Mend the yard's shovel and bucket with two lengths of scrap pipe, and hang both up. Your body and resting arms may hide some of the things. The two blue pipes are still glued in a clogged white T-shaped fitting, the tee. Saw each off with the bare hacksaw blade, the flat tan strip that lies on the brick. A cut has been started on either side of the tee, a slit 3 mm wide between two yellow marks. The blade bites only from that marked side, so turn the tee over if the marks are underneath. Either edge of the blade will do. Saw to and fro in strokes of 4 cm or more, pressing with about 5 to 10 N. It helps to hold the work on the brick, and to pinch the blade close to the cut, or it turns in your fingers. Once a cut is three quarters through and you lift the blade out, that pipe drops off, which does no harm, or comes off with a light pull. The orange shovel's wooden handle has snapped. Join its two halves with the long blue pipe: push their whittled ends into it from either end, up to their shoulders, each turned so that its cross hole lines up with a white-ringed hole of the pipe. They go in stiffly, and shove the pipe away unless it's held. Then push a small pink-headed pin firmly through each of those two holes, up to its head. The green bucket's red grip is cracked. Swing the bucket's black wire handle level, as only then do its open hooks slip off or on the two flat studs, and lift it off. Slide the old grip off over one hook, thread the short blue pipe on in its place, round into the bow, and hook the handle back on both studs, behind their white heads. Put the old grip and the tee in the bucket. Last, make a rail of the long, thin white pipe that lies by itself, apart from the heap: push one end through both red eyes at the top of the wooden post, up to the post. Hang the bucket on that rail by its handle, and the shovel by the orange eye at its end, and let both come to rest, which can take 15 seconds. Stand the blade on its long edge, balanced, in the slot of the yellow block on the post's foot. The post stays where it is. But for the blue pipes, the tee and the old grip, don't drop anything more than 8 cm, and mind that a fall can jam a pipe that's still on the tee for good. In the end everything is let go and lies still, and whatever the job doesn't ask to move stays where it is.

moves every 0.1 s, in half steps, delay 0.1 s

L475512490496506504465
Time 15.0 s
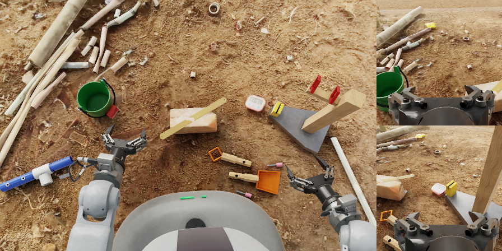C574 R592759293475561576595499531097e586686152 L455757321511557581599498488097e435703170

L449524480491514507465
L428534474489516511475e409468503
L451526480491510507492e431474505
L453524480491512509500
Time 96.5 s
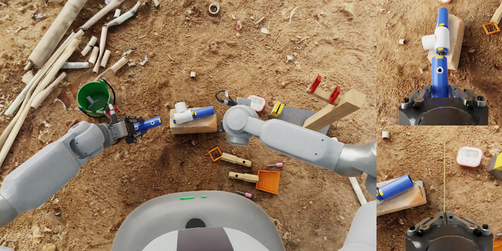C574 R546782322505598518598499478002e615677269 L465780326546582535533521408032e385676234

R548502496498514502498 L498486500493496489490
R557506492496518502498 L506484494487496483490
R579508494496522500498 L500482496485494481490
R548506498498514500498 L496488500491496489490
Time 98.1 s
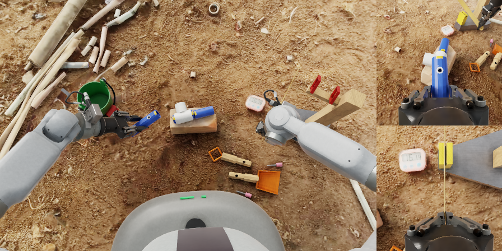C574 R573791319506599512589500454002e627674257 L467768324570568522546480414032e384674234

R500504494 L506488496489494487490
R500504494 L504490498491496489490
R500504494 L504498496494498496490
R500502496
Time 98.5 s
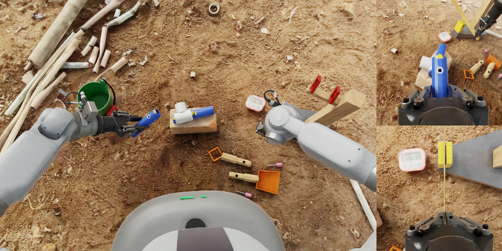C574 R573791319506599512589500454002e628674257 L468767324572566520548474416032e385675234

L504498500
L504498498
L504498498
L504498498
L504498498
L504498498
L504498498
L504498498
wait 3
R500510498 L508488497491496487490
R500520498 L512476497480490476490
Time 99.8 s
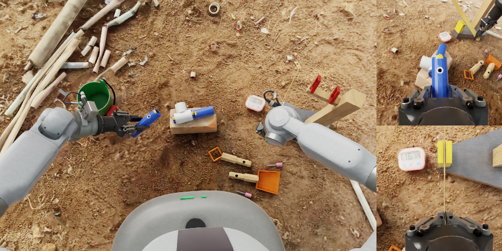C574 R573791319506599512589500454002e627674257 L470765323575563519547469417032e385675234

R500522498 L506478500476486476490
R500518500 L504478502476486476490
R502512500 L508476501476488474490
R502510498 L508478503476486476490
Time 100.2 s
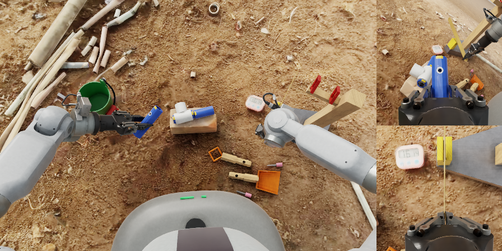C574 R573795318506599512589500454002e626676257 L472759323585551516546446429032e387678234

R500510502 L508480503476486476490
R500512502 L510480503476488476490
R500516502 L510480505476488476490
R500520502 L510480507476486474490
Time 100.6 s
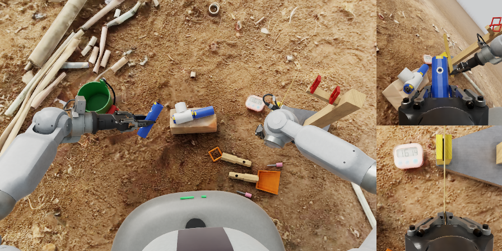C574 R573797318506599512589500454002e626676257 L475753324591537516540427444032e389681235

R500512502 L510482507474488474490
R500504502 L510484507474488476490
R498502500 L509482511476488476490
L509480511474488476490e507502511
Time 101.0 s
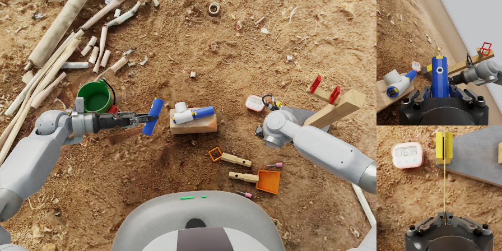C574 R574799318506599512589500454002e625677257 L478748325596523519528412462032e392684236

L511484511474488476490e505500516
L509488511473490480490
L509488513473492480490
L507488515479494482490
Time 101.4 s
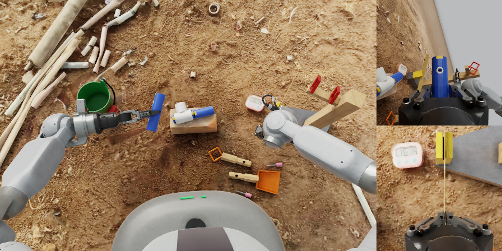C574 R574799318506599512589500454002e625677257 L481744328597510523514403482032e394685238

L503492512483494487490e502492520
L501492512485496489490e494482526
L502500506487500493490
L501498508488498493490
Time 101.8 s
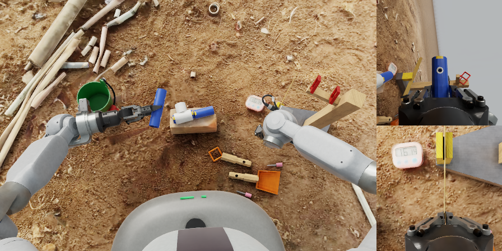C574 R574799318506599512589500454002e625677257 L482741330597503525505400494032e394684242

L501496508488498493490
L502496506488498493490e496476532
L498502502494500498490
L496506498
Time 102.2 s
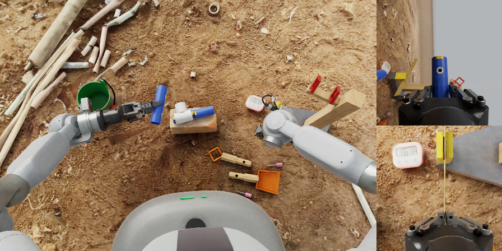C574 R573799318506599512589500454002e625677257 L483740332596499526499400500032e394681246

L496504502
hold
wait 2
R500500500502500500520 L507512490509500513490
R500500500502500500520 L515520481520502524490
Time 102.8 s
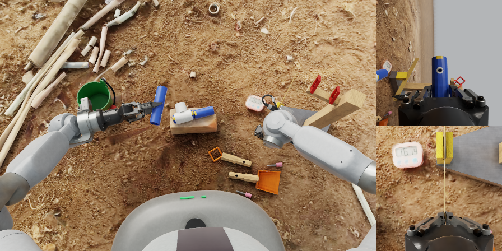C574 R573799318506599512589501454004e626677257 L483741332596503527504400498032e393680246

R500470496500500498516 L518516477520504522490
R502438496500500498506 L517510481515504517490
R496418502 L515512485513502517490e482470503
R499444508 L509506491509502511490e485472509
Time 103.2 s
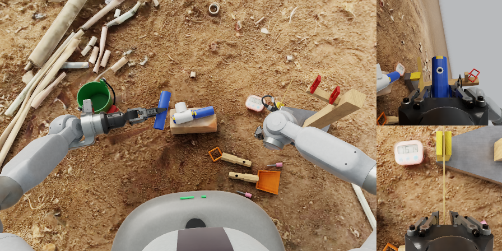C574 R572791316506599511589499455021e628674256 L485745329595514526518403485032e390676244

R498446502504494502528 L513508487511504515490
R501434492504486502528 L513514487514504523490
R502438498504488500520e526478478 L513508487513506519490
R502464496506480500506e522486474 L517506487515506519490
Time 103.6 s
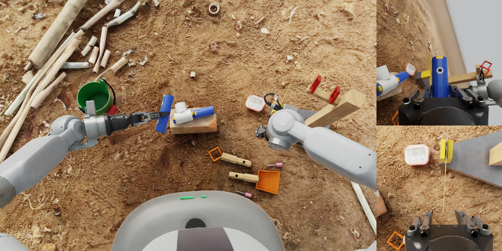C574 R571780315504599514593502464048e633669252 L488748326593526525532409475032e386671244

R497484488508468503500 L515516485518506527490
R504494478508464503500 L519514481518508529490
R506500474508464503500 L521510484518510527490
R508506471506466502500 L521510484518510527490
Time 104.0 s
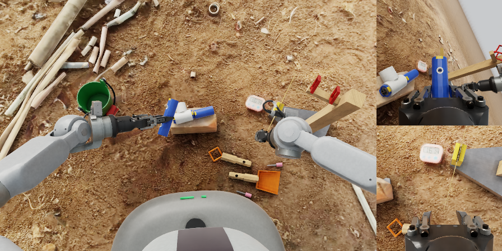C574 R570779312497598520599505486049e637666248 L490751324588540525547420463032e384668244

R506508470506464502500 L519512485520508530490
R508510471506464502500 L521512484520508530490
R508512469506464502500 L521510482518510527490
R510512471506464500500 L521512484518510527490
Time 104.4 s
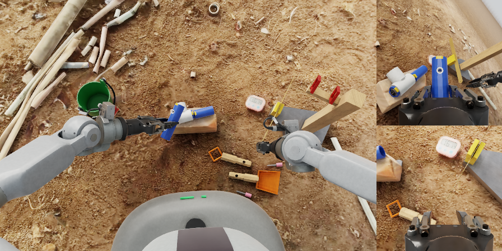C574 R570781306489597523599508514049e640662243 L493755321579555526560438450032e383666244

R508514471506466500500 L519512485520508530490
R506516472506464502500 L519512481520508530490
R506518470506464500500 L524510480518510527490
R510518473506466500500 L521512482518510527490
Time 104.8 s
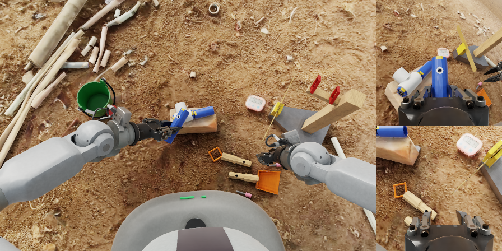C574 R569784301481595523591509541049e643658241 L496759319567568531569460439032e384665245

R506518474506466502500e506478500 L521512482520510530490
R510518477506464500500e506480504 L519514481520510530490
R510518477506464500500 L524510480518510527490
R508516479506466500500 L519512481518508527490
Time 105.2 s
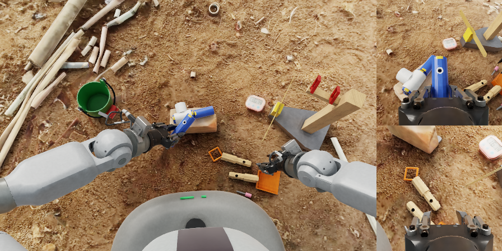C574 R568788295472594520576509564049e644655240 L498763316552577538571485431032e386668248

R507516483508466501500 L521512482520508528490
R505516482508464503500 L515508485511506515490
R508516481506464502500 L509502487
R509516483506466500500
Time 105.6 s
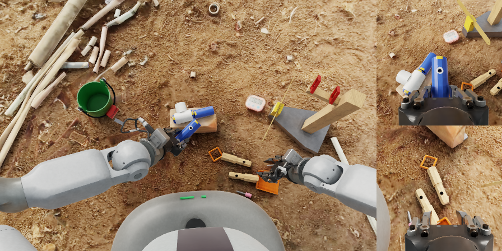C574 R568792289464592515553506585049e644654241 L501764314545579542569500428032e389670252

R507514485508466501500 Le501484518
R505508492504480500500 Le500482520
R504508496504482500500
R500506496506478502500
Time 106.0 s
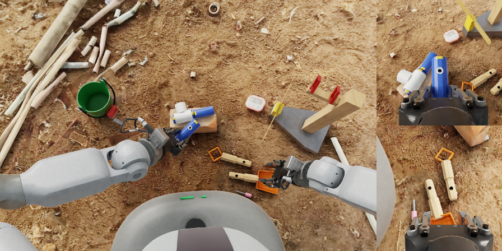C574 R568794286461591512538504592049e644654241 L501764314545579542569500428032e389668253

R502508494504480502500
R502504500504488500500
R502504502504488500500 Le503486516
R500504500504484500500 Le503484518
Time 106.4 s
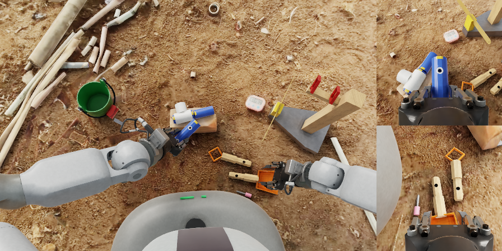C574 R567795283459591508527503596049e643655242 L501764314545579542569499428032e389668254

R502506500504484500500
R500504498506484502500
R502502500504490500500
R504500504
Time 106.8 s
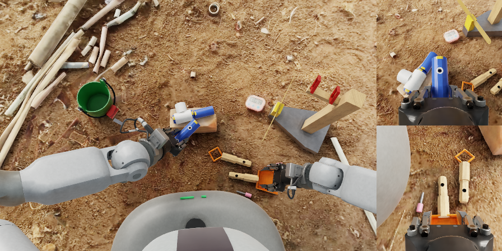C574 R568797281458590506516502599049e643655243 L501764314545579542569500428032e389666255

R501498510
R501498510
R501496510
R501496508
R501496508
R501496508
R501496508
R501496508
R502498506
R502500506
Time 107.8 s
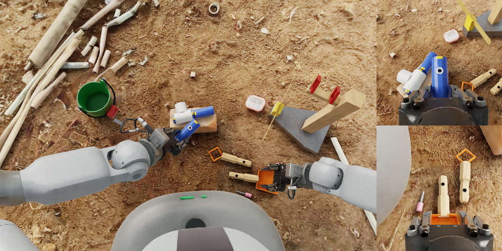C574 R568797282458590506516501599049e642656244 L501764314545579542569500428032e389666255

R500500504
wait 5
R490522503500500498500
R482542505498502494500
R480536496
R482530497
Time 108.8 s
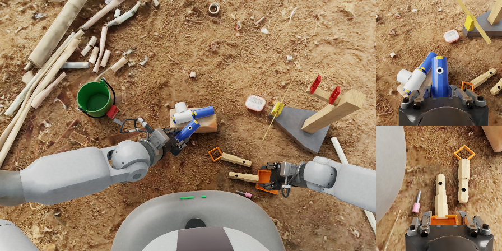C574 R565802283460592506517501599049e640659247 L501764314545579542569500428032e389666255

R488532497
R486530495500500498500
R490518495
R492514495
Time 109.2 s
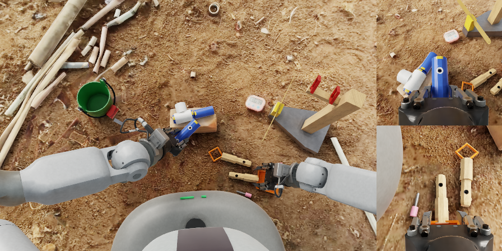C574 R563807283461592507517500599049e638663249 L501764314545579542569500428032e389666255

R496516496
R494518496
R494516496
R494514496
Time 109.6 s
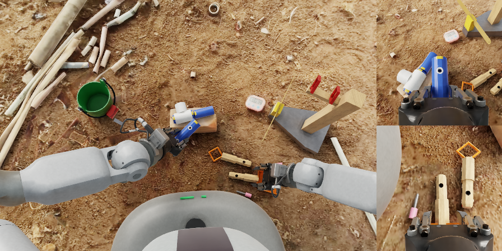C574 R562809284461592507517500599049e636665250 L501764314545579542569500428032e389666255

R494514496
R494512494
R496508494498500500460
R500504494498500500460
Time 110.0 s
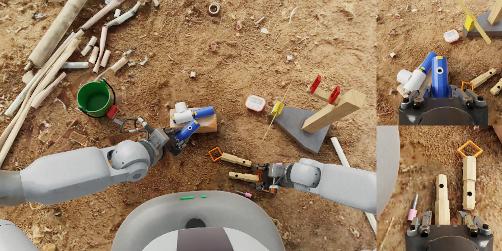C574 R561811284461592507517500598039e635667250 L501764314545579542569500428032e389666255

R500502496498500500461e503506490
R502502496500500500471e503504490
R502502498500500500471
R502502496500500500471
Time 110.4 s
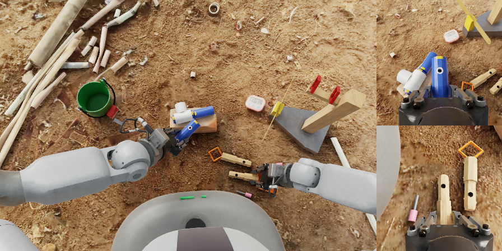C574 R561811283461592506517500599029e636666249 L501764314545579542569500428032e389666255

R502502496
R502502496
R502502496
R502502496
R502502496
R502500496
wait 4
R500456500
R500412502
R488388525502488498490
R479388537502478496490
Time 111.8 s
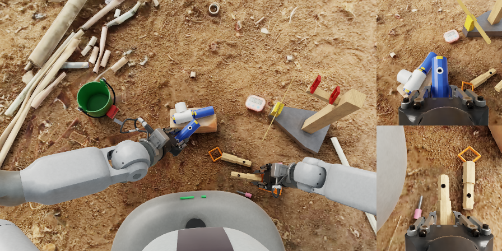C574 R562799283463593504514501599029e639661248 L501764314545579542569500428032e389666255

R465394558504474494490e507468511
R463406565505472492490e496480522
R456412583506470494490
R453418591506470494490
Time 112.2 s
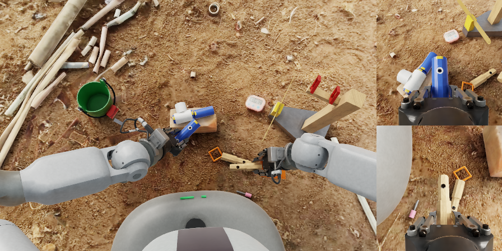C574 R557780294469595498493500600029e639654253 L501764314545579542569500428032e389666255

R455430593504470494490
R456438599504470494490
R461450591504474496490
R466460580504478498490e462502551
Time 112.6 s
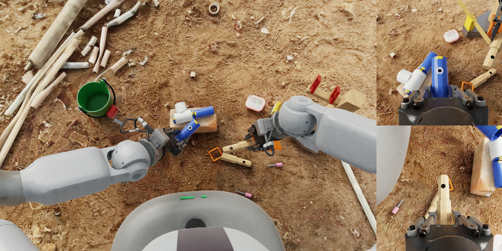C574 R549769311474596494473499596029e632652265 L501764314545579542569500428032e389666255

R472466572502480498490e462504545
R472466576502482500490
R472466580502480500490
R474468576502480498490
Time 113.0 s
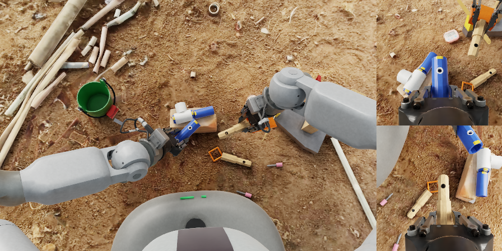C574 R545763323476597490459500591029e624652275 L501764314545579542569500428032e389666255

R468470576502478500490
R464470573500476502490
R466472572500478500490
R457476559500476500490
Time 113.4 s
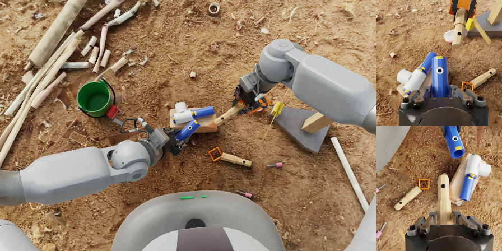C574 R540758336479597485445501583029e613651284 L501764314545579542569500428032e389666255

R453482542500476502490
R454486531500480502490
R470490524500488500490
R473494508500494500490
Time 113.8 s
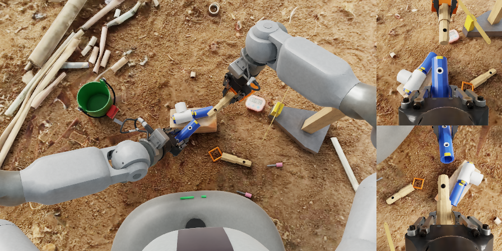C574 R532757342481596481434501575029e603650291 L501764314545579542569500428032e389666255

R476496496
R479498492500496500490
R481498492
R483498493
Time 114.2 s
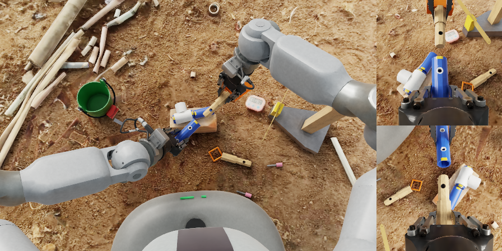C574 R529757341481596481432501574029e601650292 L501764314545579542569500428032e389666255

R485500491e494486506
R485500491e493486508
R487498493500496500490
R488496497
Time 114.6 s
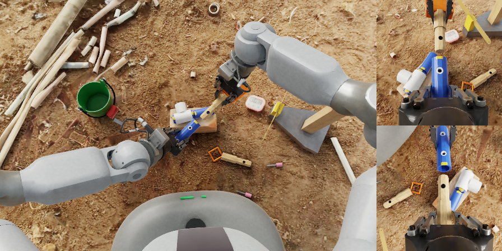C574 R527757339481596481432502573029e600649293 L501764314545579542569500428032e389666255

R492496501
R496496502
R496496502
R496494502
R496494502
R496496502
R496496502
R496494502
R496494502
R496496502
R496496502
R496496502
R492496499500500498490
R486496497500498496490
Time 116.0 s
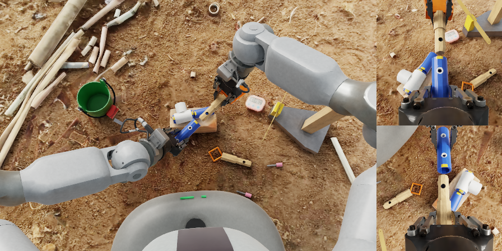C574 R527758338482596480432502573029e599649293 L501764314545579542569500428032e389666255

R484496495
R490496497
R496496500
R498496502
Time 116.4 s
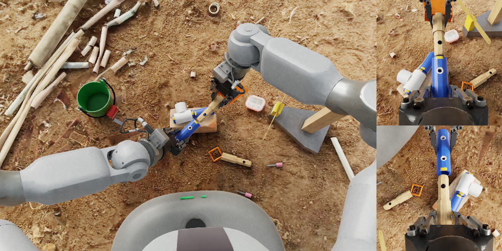C574 R525758337483597480431503572029e598649294 L501764314545579542569500428032e389666255

R498496502
R498496502
R498496502
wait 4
R494502496500500498490
R491502491
R485504485
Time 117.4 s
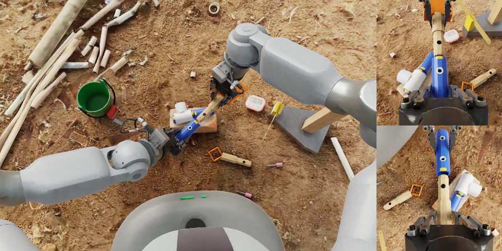C574 R524757337484597480431503572029e598649294 L501764314545579542569500428032e389666255

R485506485
R481508481
R478510476
R474510474e490496505
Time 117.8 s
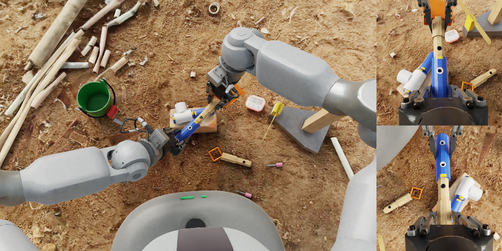C574 R521758334485597481431503573029e597649294 L501765314544579542569500428032e389666255

R472510472e490496505
R474508474 L504498502
R478508476
R481506481
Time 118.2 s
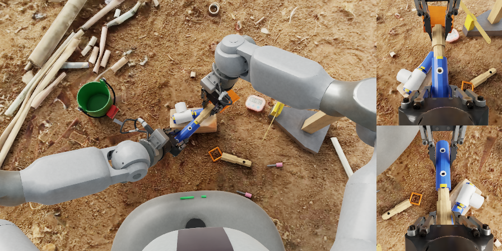C574 R517759330484597481431503573029e596649295 L501765314544579542569500428032e389666255

R483506483
R485506485
R483506483
R483506483
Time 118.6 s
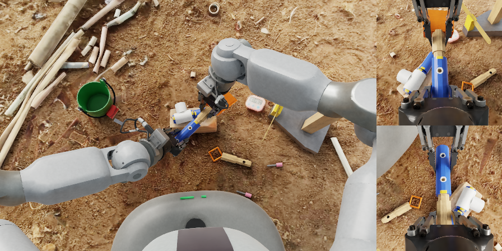C574 R515760328484597481431503573029e595649295 L501764314544579542569500428032e389666255

R485506485
R487506487
R489506489
R493504491
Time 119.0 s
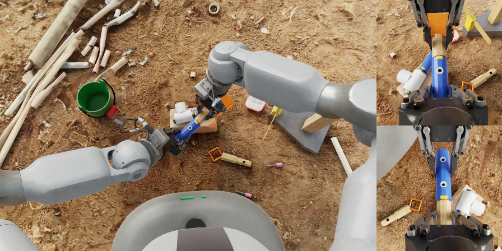C574 R514761327484597481431503573029e595650295 L501764314544579542569500428032e390666255

R494504494
R494502494
R494502494
R496504494
R496504494
R494502494
R494502494
R496504494
R496504494
R494502494
R494502494
R496504494500500500521
R496504494500500500521
R496502496498498500519
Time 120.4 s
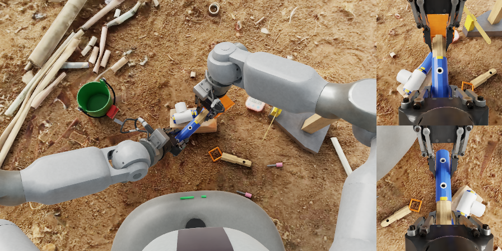C574 R513761326484597481431503573043e594650295 L501764314545579542569500428032e390666255

R500504498498500500507
R500504498
R500504498
R500504498
